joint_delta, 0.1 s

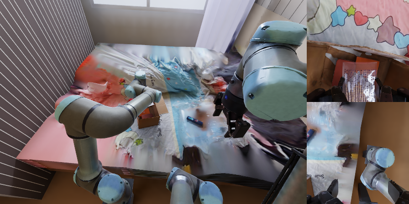R joints 68 -121 71 -41 -94 -120, 171 -189 593, -4 -7 -100, -99 -14 5, 87. L joints 70 -71 97 -115 -91 42, 597 165 161, -1 -1 -100, 87 49 -1, 53. Camera -87 53 987, 66 2 -75, 7 -100 3

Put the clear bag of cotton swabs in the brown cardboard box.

R500500500500500500501 L502510504486500502460
